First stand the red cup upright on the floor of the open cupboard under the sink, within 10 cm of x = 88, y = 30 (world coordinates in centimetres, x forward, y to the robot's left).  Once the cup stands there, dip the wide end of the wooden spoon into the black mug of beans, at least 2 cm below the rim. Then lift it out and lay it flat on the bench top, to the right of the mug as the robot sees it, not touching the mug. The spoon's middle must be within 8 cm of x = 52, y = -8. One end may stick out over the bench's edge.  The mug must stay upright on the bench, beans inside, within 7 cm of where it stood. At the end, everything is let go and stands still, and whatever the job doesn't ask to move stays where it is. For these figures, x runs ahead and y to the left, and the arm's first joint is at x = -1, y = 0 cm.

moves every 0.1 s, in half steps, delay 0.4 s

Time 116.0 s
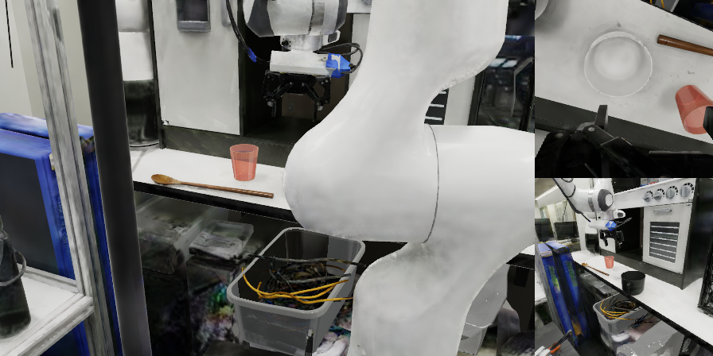C521 R509567519494595529400494501088e531465390

R425526567525470499500e490546557
R449514549519478498500e494534540
R472502535513486498500e497522526
R489494526509492498500
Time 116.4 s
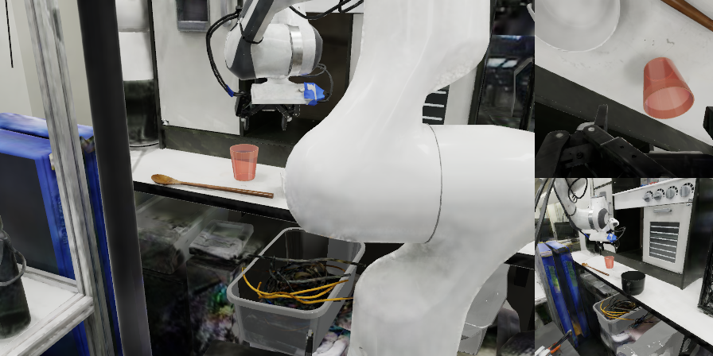C521 R495575531488589543402496481088e530471401

R496490522505494497500
R496490518505496497500
R497492516
R497494514
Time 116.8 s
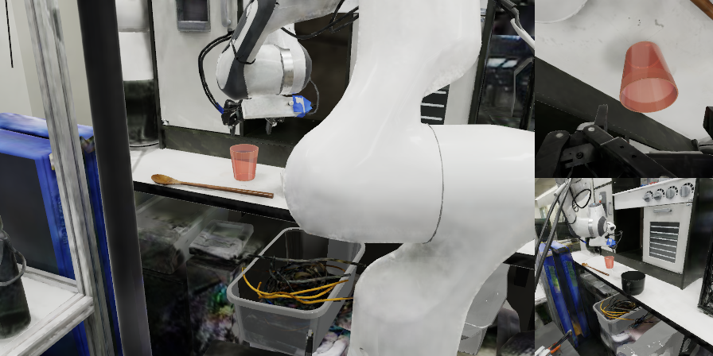C521 R487579537483586549404498471088e529476407

R500496512
R500500510
R503502507
hold
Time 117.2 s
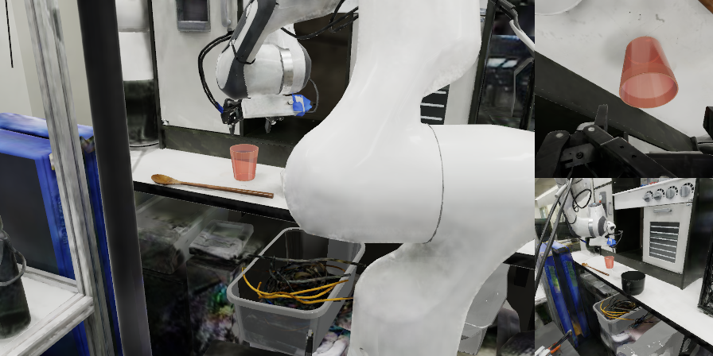C521 R486578538483585550405499470088e529476407

hold
hold
hold
hold
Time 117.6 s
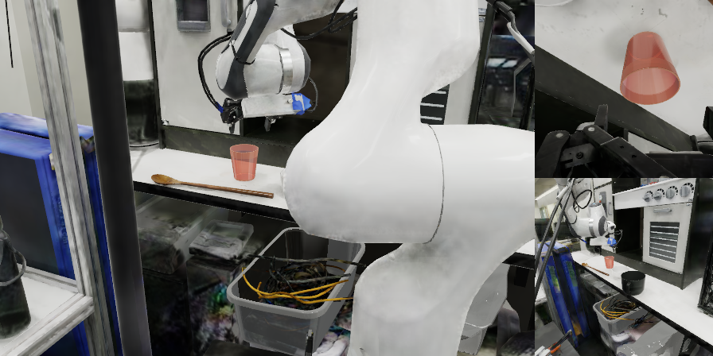C521 R487578539484585550405500470088e528477408

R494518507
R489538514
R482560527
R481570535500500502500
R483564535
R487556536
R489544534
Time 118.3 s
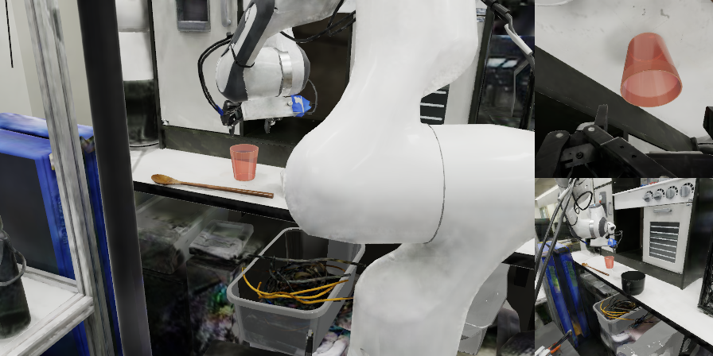C521 R486581540484585550405501469088e528479410

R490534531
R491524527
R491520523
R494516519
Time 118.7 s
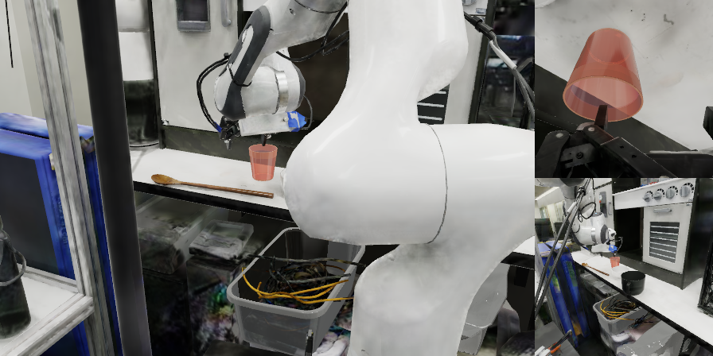C521 R484591544483585550405500468088e526485415

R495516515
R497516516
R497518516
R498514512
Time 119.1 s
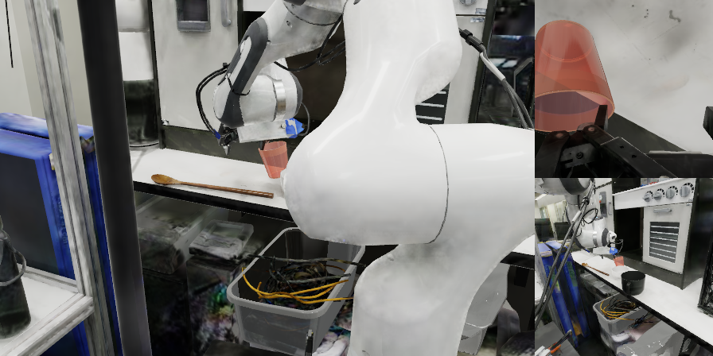C521 R483594546483585550406501467088e525488418

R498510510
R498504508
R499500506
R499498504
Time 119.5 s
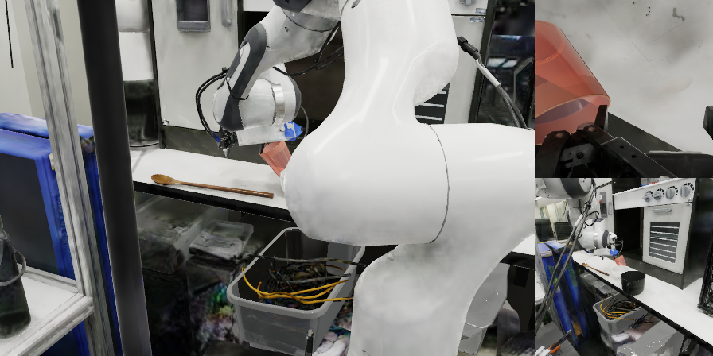C521 R482597548483585550406501467088e525491420

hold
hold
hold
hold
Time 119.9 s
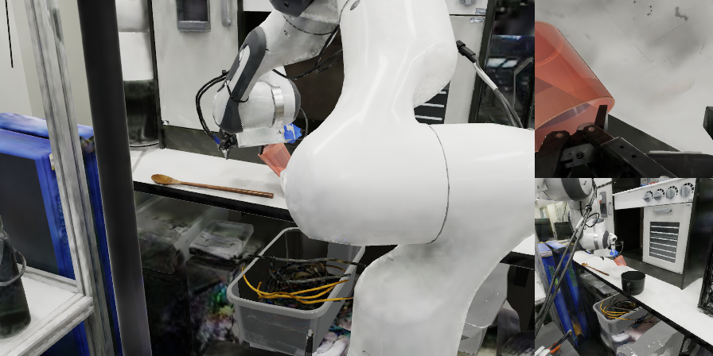C521 R482598549483585550406501467088e525492421

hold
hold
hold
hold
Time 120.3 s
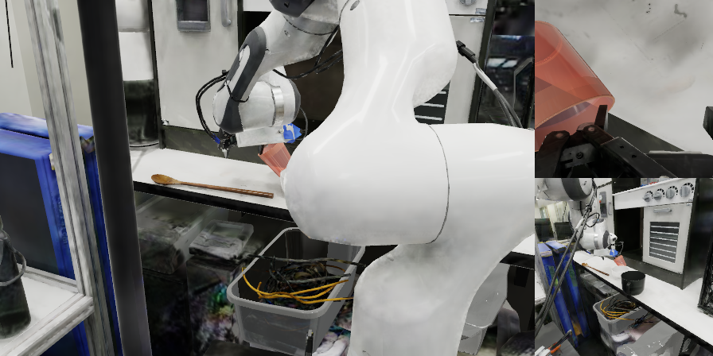C521 R482598549483585550405500469088e525492421

R509494498
R517488497
R525484497
R532480494
R536476491
R537474489
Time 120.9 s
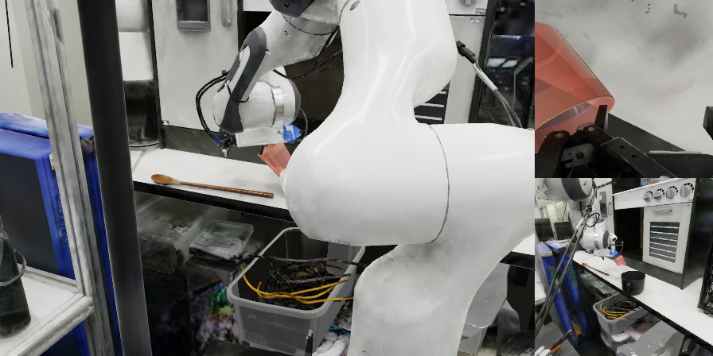C521 R482598549483585550405500469088e525492421

R536476483
R535478478498494500500
R534482474496492499500
R535484470496492499500
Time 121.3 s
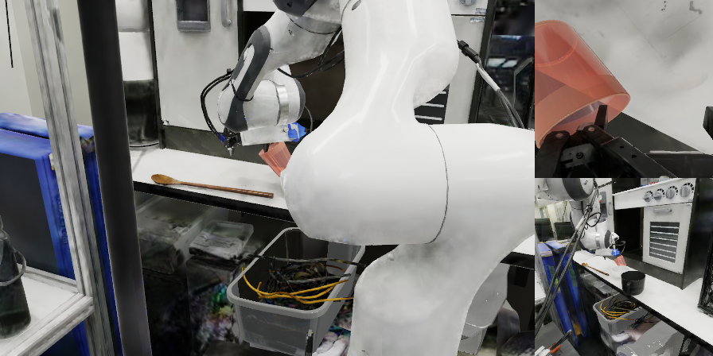C521 R487596551484584551404500472088e527492421

R535476466496492499500
R538468465496492499500
R549454461496498499500
R560446455494504499500
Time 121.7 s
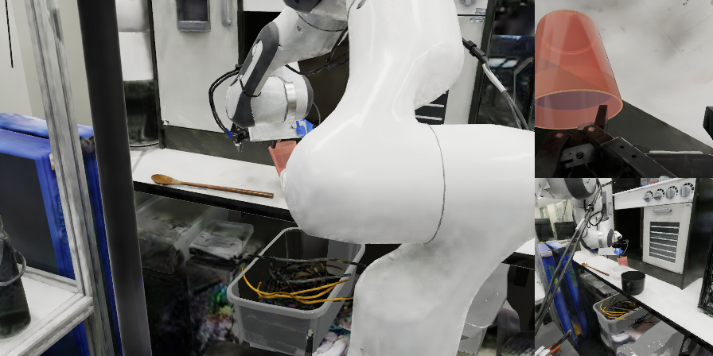C521 R492594552484584552404499472088e530491420

R566450448494512499500
R563460441492516498500
R555472440492518498500
R546482442492518500500
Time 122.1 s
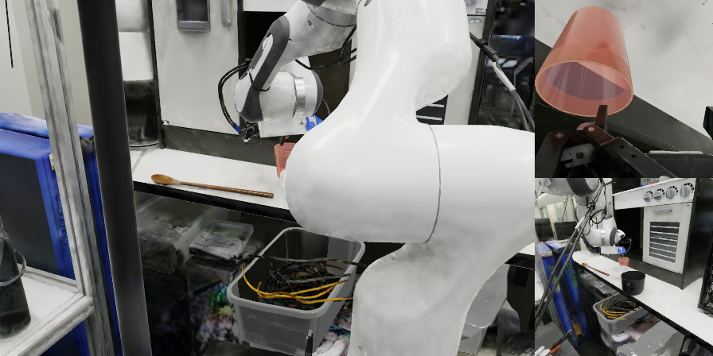C521 R498590552485583553404500473088e533488419

R537486446494516501500
R530488451494512501500
R525490456494510501500
R522490460496510501500
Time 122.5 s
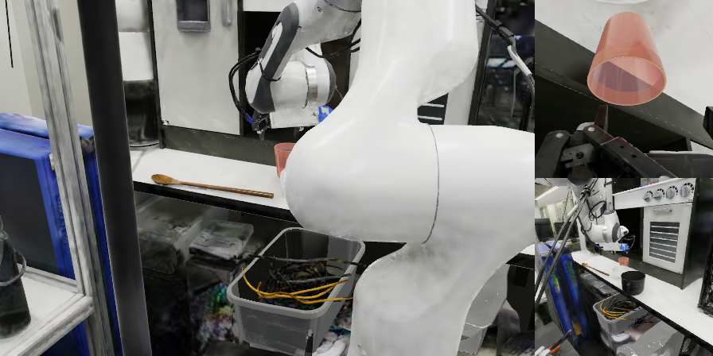C521 R507585549489583554402500481088e534483415

R520490461496510501500
R518490461496508501500
R516488462496508501500
R511490466496506501500
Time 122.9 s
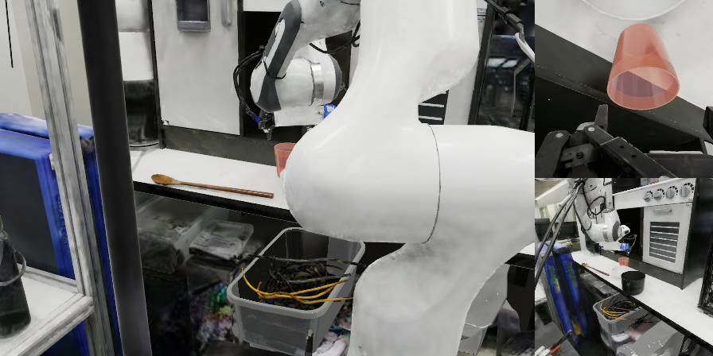C521 R511584547492584554401500486088e533481412

R507492467
R504494468
R502496470
R502496470
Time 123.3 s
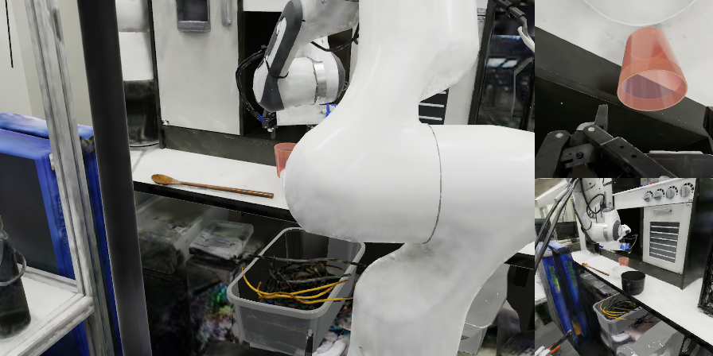C521 R514583546494584554401500490088e533480411

R502496470
R502494472
R500494480
R500496488
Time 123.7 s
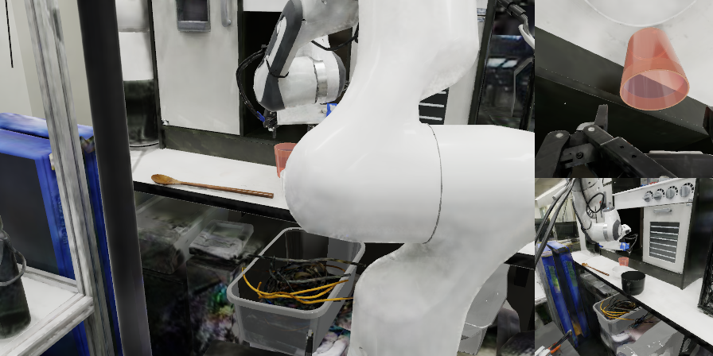C521 R514583546495584554400500491088e533479411

R501500494
hold
R502504502
R501504504
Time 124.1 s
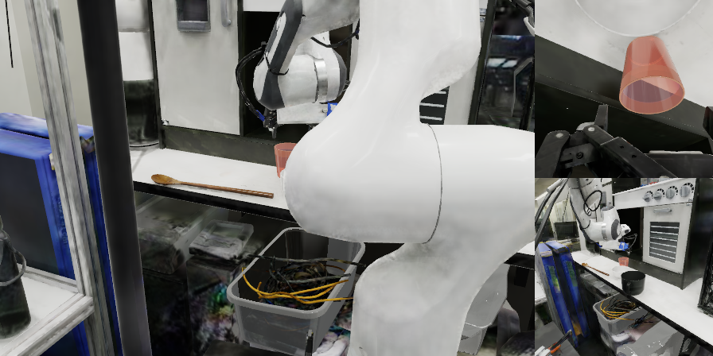C521 R514582542495585553400499492088e533477409

R499502506
R499502506
R499502506
R499502506
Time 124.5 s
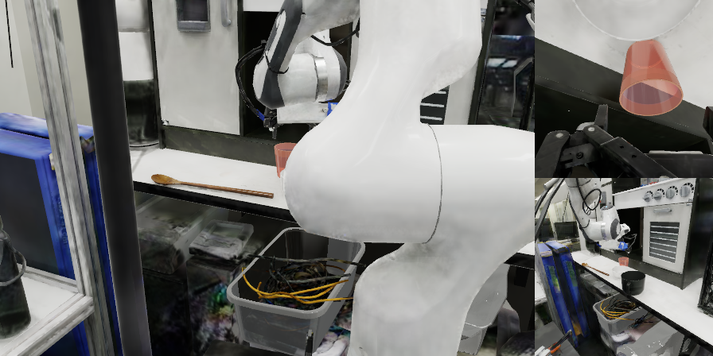C521 R514582542495585552400499492088e533477408

R499502506
R499502506
R499502506
R499502506
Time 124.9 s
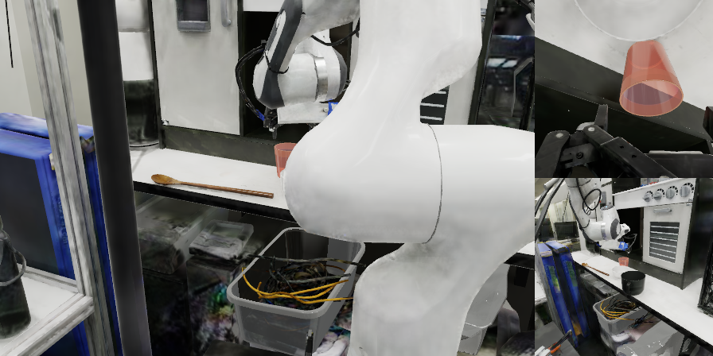C521 R514582542495585552400499491088e533477408

R499502506
R499502506
R499500506
R499500506
R499500504
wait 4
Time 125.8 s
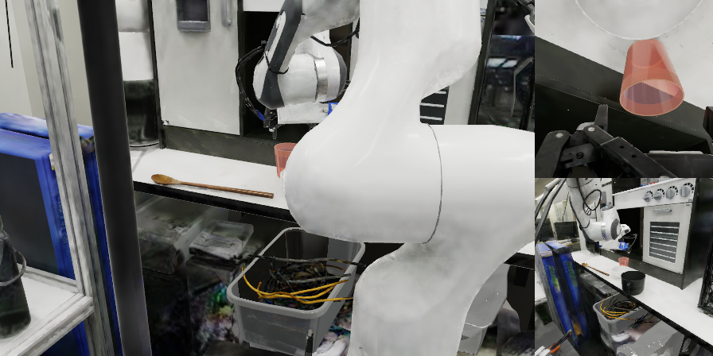C521 R514583542495585552400499491088e533477409

R496512509
R492526521
R492542531
R492552537500498500500
R497546534
R499540535
R500530533
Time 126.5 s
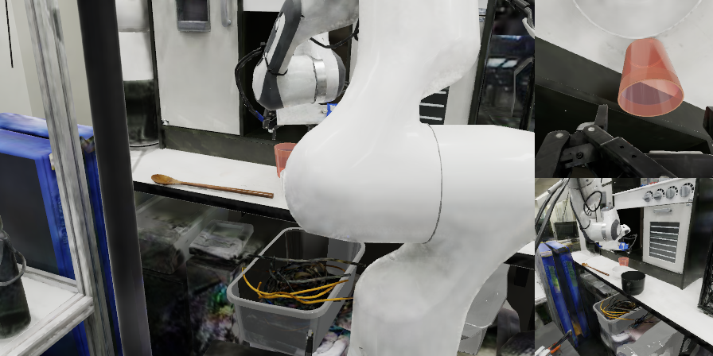C521 R513585544494585552400499491088e533479411

R500524529
R501520525
R502512519
R503512517
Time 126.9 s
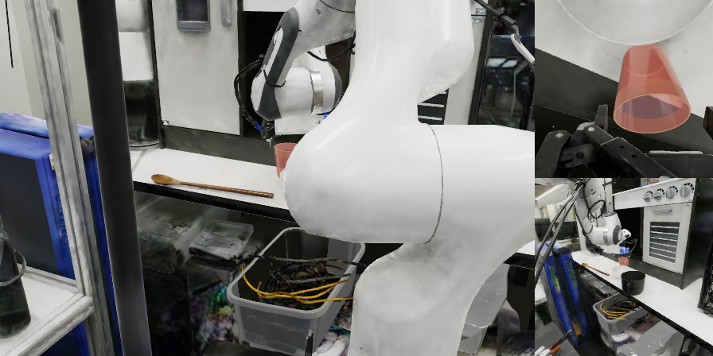C521 R512592547494586551400498490088e532484415

R503510517
R501512516
R500514518
R501512516
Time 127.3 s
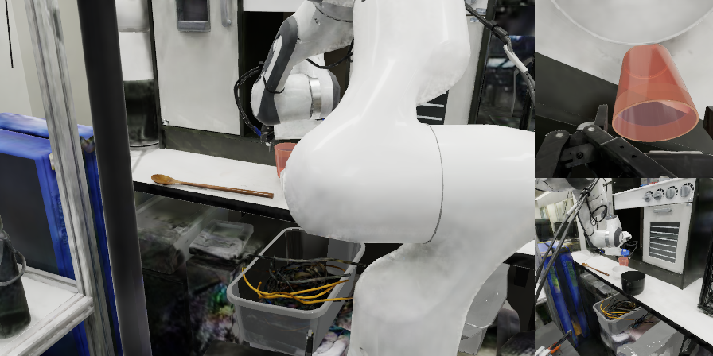C521 R512595550494586551401498490088e532487418

R504508513
R504502511
R504500509
R505498507
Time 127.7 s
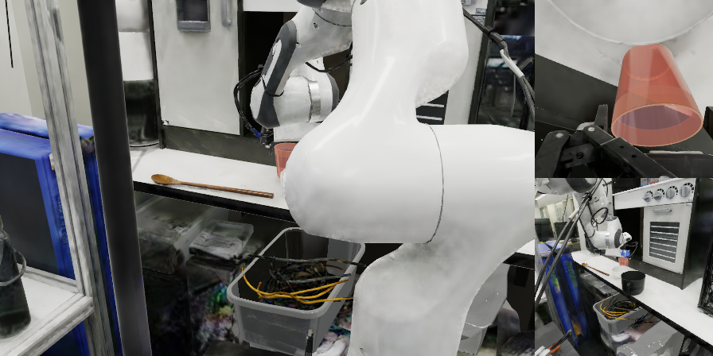C521 R512597551494586551401498490088e532489419

R505498505
R503498505
R501498504
hold
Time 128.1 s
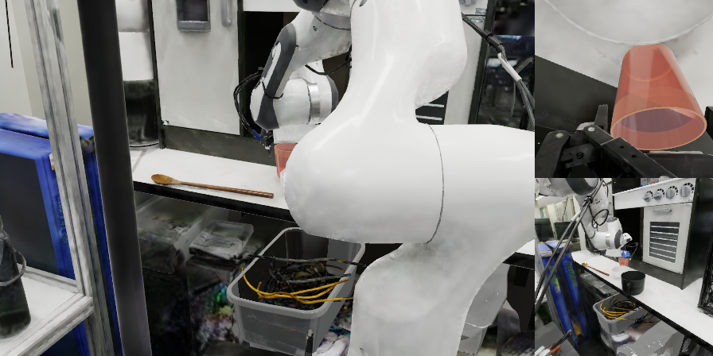C521 R512597552494586551400498490088e532490420

hold
hold
hold
hold
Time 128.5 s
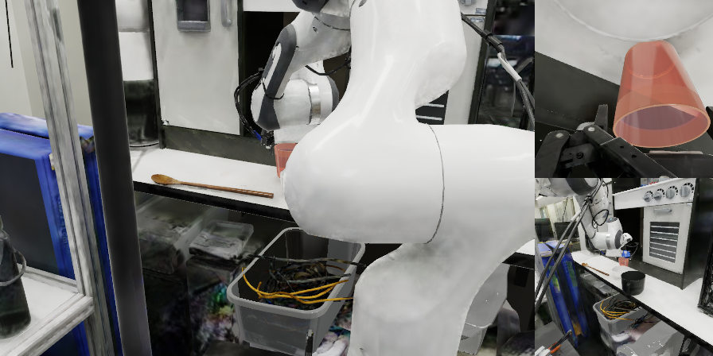C521 R512597552494585552401499490088e532490420

R500500498500502500460
R500500498500502500460
R500500498500502500460
R500500498500502500460
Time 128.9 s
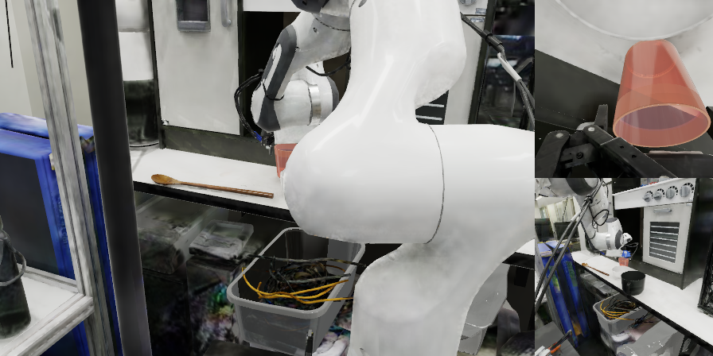C521 R512597552494585552401499489088e532490420

R498500498500502500460
R498500498500502502460
R499480496
R499458494500504500490
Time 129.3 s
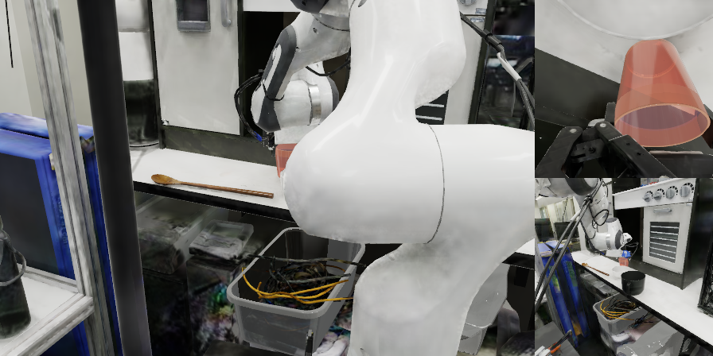C521 R512597553494585552401500489074e531490420

R498420491
R496384487500506500490
R500362488496508499490
R504354489494510499490
